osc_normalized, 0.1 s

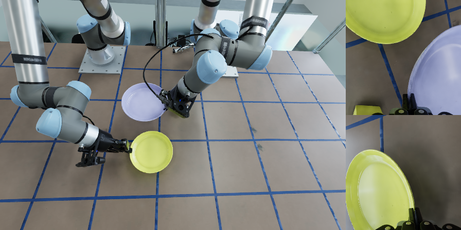R 615 -121 64, 1 59 -81, 0 -81 -59, 4. L 461 34 164, -14 -40 -91, -30 -85 43, 5. Camera 814 22 708, -50 6 -86, 2 100 6

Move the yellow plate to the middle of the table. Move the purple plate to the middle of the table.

[0.004, 0.062, -0.001, 0.004, 0.006, 0.002, 1.00, 0.000, 0.000, 0.000, 0.000, 0.000, 0.000, 1.00]
